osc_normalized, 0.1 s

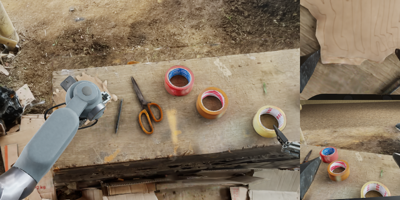R 417 -322 275, 92 26 -28, 27 -96 -1, 101. L 621 217 9, 27 3 -96, 58 -81 14, 101. Camera 112 93 1192, 41 -6 -91, -14 -99 0

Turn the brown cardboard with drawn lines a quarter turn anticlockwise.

[0.000, 0.000, 0.000, 0.000, 0.000, 0.000, -1.00, 0.047, -0.061, 0.001, -0.003, -0.001, -0.005, -1.00]
